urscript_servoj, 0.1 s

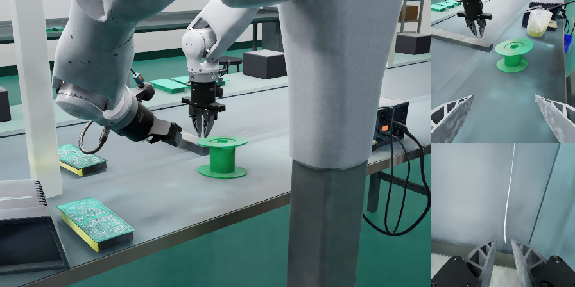R joints 9 -96 -68 -61 -104 -15 -41, 473 -40 25, 0 1 -100, -98 -19 0, 19. L joints 9 22 33 -120 -39 -10 -40, 221 242 121, 32 -72 -62, -91 -41 -1, 82. Camera -643 759 460, 76 -57 -32, -60 -80 0
servoj([0.1581, -1.6728, -1.1899, -1.0685, -1.8138, -0.2573, -0.7121]) # right
rq_move(198) # right
servoj([0.1555, 0.3883, 0.5832, -2.1023, -0.6877, -0.1822, -0.6908]) # left
rq_move(2) # left

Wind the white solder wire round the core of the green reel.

servoj([0.1443, -1.6750, -1.1964, -1.0567, -1.8189, -0.2556, -0.7103]) # right
rq_move(199) # right
servoj([0.1523, 0.4101, 0.5227, -2.0890, -0.6897, -0.1531, -0.7663]) # left
rq_move(0) # left
